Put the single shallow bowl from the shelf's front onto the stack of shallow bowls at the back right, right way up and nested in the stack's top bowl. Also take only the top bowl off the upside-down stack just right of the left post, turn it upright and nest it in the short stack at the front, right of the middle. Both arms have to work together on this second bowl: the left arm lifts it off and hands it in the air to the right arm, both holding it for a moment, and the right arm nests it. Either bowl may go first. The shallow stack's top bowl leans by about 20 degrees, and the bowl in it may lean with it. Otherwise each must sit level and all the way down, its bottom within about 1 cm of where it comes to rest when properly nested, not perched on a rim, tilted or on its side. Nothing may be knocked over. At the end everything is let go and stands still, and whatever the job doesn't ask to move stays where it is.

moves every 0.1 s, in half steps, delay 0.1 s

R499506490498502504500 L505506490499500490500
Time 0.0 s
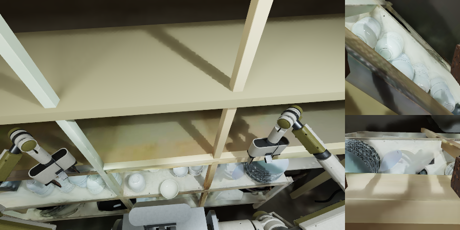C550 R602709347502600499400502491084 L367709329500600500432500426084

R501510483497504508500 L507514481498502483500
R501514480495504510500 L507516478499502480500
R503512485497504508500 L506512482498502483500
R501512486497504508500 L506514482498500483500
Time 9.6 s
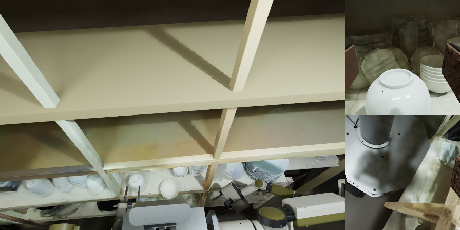C550 R561803317435574482447472580084 L430780342500492600600505500069

R491514502502504499500 L505502512495490497500
R488516505 L502502514495488497500
R489516502500504500500 L503502513495490497500
R490514504 L502504511495490497500
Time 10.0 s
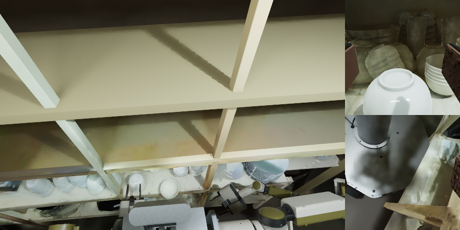C550 R558806317435574484449473581084 L430781345492497600600503508069

R491514502502504499500 L502502511496490498500
R491512505 L504500510496492498500
R495508504500502500500 L504502507496494498500
R495508504 L501502507496494498500
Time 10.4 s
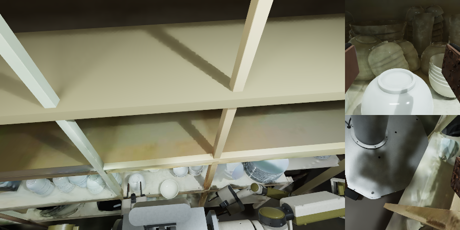C550 R556808317435574485451473583084 L431781348486500599599501514069

R495510504502502499500 L500502506496494498500
R494508505 L501502504497494500500
R495508504500502500500 L501502504497494500500
R497508505 L501502504496494498500
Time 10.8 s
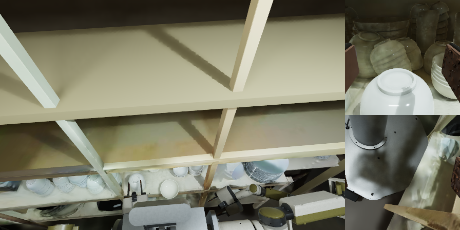C550 R554810316435574486452473583084 L431781350482503598598500518069

R497508505502502499500 L501502504
R498506507 L501502504499496498500
R498504504 L500502503
R500506506502502499500 L501500502497496500500
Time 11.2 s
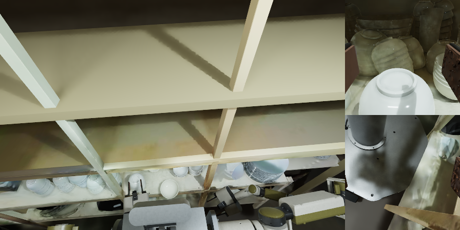C550 R553811316435575487453474584084 L431781351479505598598500521069

R500506506 L501502502
R498504504 L501502502
R500504506501502502500 L500502500497496500500
R500506506 L501502502
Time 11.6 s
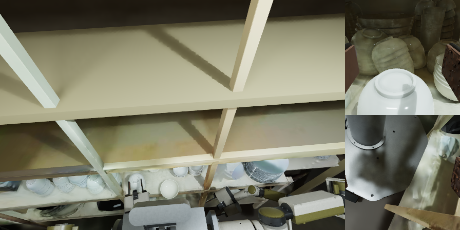C550 R552811316435575487453474584084 L431782352477506597597500523069

R498506504 L503500503
R500504506 L498502501497496500500
R500504506502502499500 L498502501
R500506506
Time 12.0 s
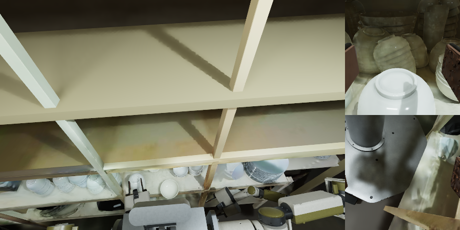C550 R551812316434574488454473585084 L431782352475507597597499525069

R500506506 L500502500499496498500
R500504506 L500504500
R501504507
R502502506
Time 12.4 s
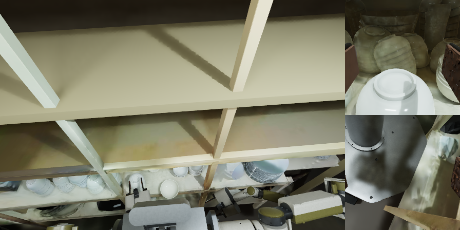C550 R551813316434574488454473585084 L431782353474508596596499527069

R502502506
R502502506
R504502507
R504502505
R501500502
hold
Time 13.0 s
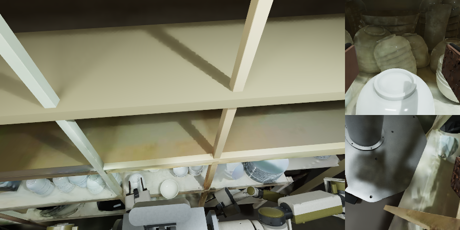C550 R551813316434575488455473585084 L431782353473508596596499527069

hold
R497502503
R488504505504502502500
R475506508507504505500
R467510510510504505500
R455512512512504505500
R444512514514504509500
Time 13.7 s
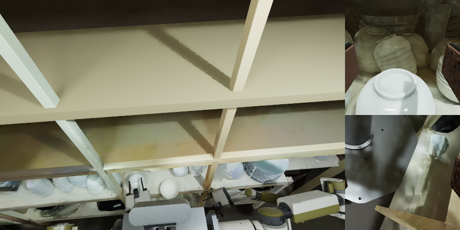C550 R545815320432573496458466584084 L431782353473508596596499527069

R435510517515506511500
R428508518518510511500
R421500518522512513500
R418496518520512514500
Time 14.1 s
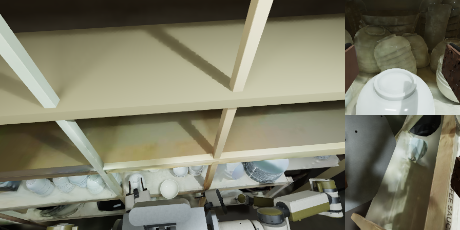C550 R531816325427567511467451581084 L431782353473508596596499527069

R416488520522516516500
R417480517523518517500
R421472513520520517500
R425464515520522517500
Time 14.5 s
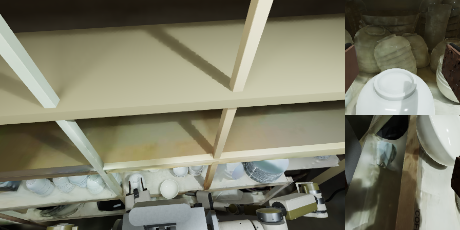C550 R514813330422554532484434574084 L431782353473508596596499527069

R432458514520526517500
R442452513517528517500
R451446511514530517500
R465444512515534514500
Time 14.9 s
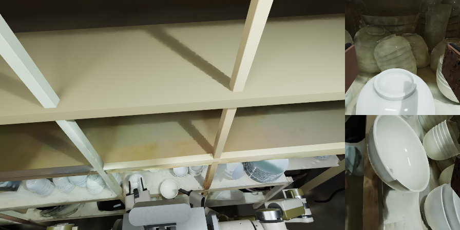C550 R501803335426538555508423564084 L431782353473508596596499527069

R477446507512534514500
R488446505512534514500
R497448503510534512500
R507452499506534510500
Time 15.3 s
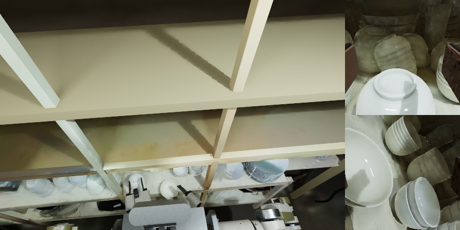C550 R498791338441525577531419550084 L431782353473508596596499527069

R516456497502534509500
R519462494501532507500
R521468490501528507500
R523474490500524506500
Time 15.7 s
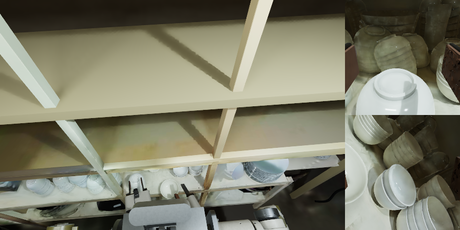C550 R503782338462520590547420537084 L431782353473508596596499527069

R521480490500520503500
R516482491500518503500
R512488492500512503500
R506494495498506501500
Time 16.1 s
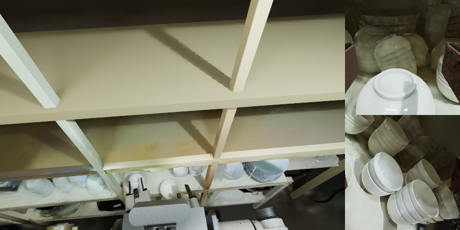C550 R507778336475519595554421530084 L431782353473508596596499527069

hold
hold
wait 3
L495504510
L490512519
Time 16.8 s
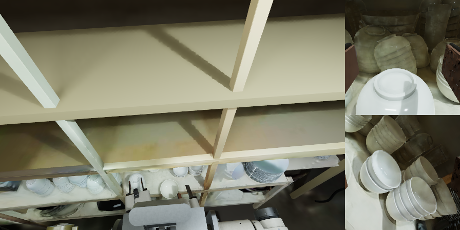C550 R508777335477519595555422529084 L431782353473508596596499527069

L491512521501500502500
L490512519
L492512518
L493510517503500500500
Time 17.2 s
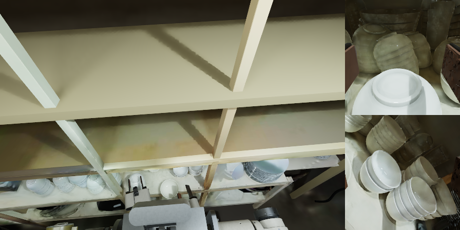C550 R508777335477519595555422529084 L429785357473508596596499527069

L493510514
L494510511
L495508510
L495508510501500502500
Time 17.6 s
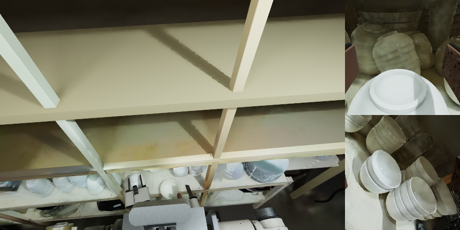C550 R508777335477519595555422529084 L428787360473507596596499527069

L497508508
L498508507
L498506507
L497504505
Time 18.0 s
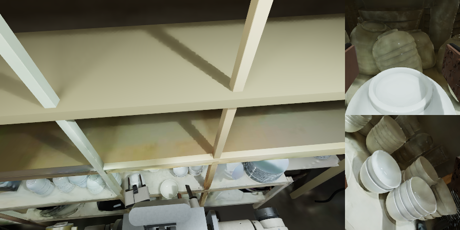C550 R508777335477519595555422529084 L427789362473506596596500527069

L498506504
L498506504
L498506504
L498506504
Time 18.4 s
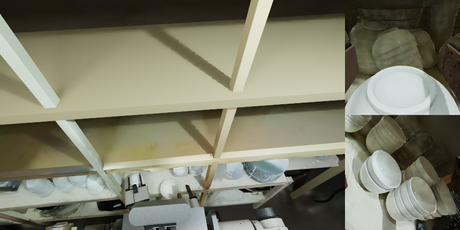C550 R508777335477519595555422529084 L426790363473506596596500527069

L498504501
L498504501
L500504503
L500504503
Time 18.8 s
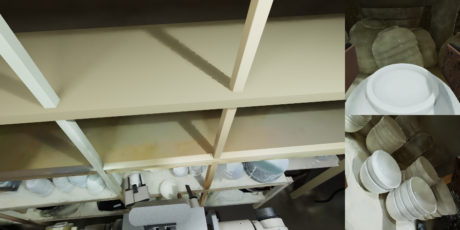C550 R508777335477519595555422529084 L426791363473506596596500527069

L500504503
L500504503
L498504501
L498502501
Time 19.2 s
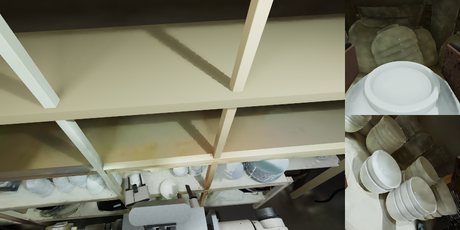C550 R508777335477519595555422529084 L426792364473506596596500527069

L498502504
L498504504
L500504503
hold
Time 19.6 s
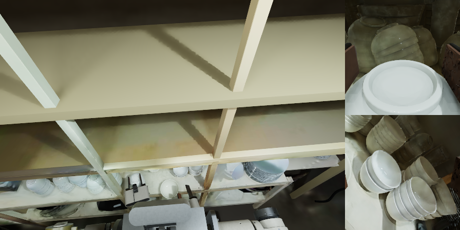C550 R508777335477519595555422529084 L425793364473506596596500527069

hold
hold
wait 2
L500500500501500502473
L500500500501500502473
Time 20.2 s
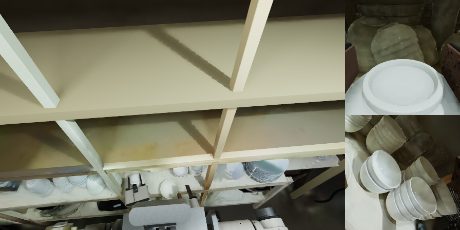C550 R508777335477519595555422529084 L425793364473506596596500527061

L500502500500500500489
L500500500500500500491
L500500500500500500492
L499500498500500500492
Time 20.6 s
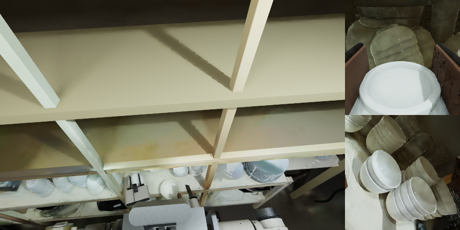C550 R508777335477519595555422529084 L425792365473505596596500527051

hold
hold
hold
L500500500500500500460
hold
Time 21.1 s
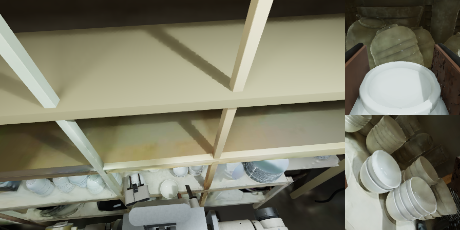C550 R508777335477519595555422529084 L425792365473505596596500527050

L500500500500500500460
L500500500500500500460
L500500500500500500460
hold
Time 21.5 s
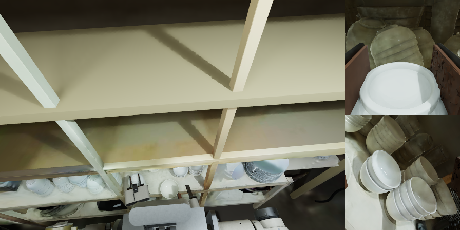C550 R508777335477519595555422529084 L425792365473505596596500527049

hold
hold
L500498500
L500496500
hold
L500496500
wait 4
L500488500
L500476500
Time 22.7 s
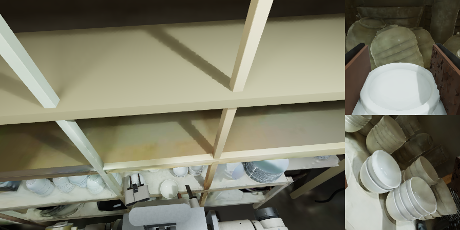C550 R508777335477519595555422529084 L426792364473505596596500527047

L500478500500500500460
L501476502500500500460
L498474501500500500460
L500476500
